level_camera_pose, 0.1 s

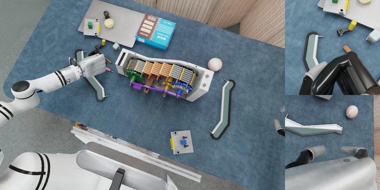R 450 533 66, -23 81 54, 30 -47 83, 29, tips 3 97 123, -8 125 146, -14 81 85, -30 80 74, -46 82 66. L -215 686 332, -25 83 50, 96 16 22, 22, tips 8 98 120, 27 118 144, 22 86 74, 40 82 70, 57 84 62. Camera 751, 1 97 25, 100 -1 0
R613633266477581554530453583029t500500500i500500500m500500500r500500500l500500500 L446671333475583550596516522022t500500500i500500500m500500500r500500500l500500500

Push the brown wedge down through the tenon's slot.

R612633267477581554530453583034i500499500 L445672336477589540594510532029
